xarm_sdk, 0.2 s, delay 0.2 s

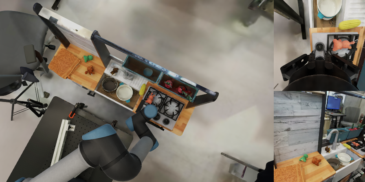R 645 -184 230, -1 0 -100, 100 0 -1, 30. Camera 595 -127 1615, 10 6 -99, 48 -88 0
arm.set_servo_cartesian([644.5, -184.2, 230.1, -179.6, 0.1, 90.3])
arm.set_gripper_position(299)

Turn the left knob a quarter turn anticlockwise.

arm.set_servo_cartesian([645.4, -175.4, 224.4, -179.9, 0.0, 91.6])
arm.set_gripper_position(300)
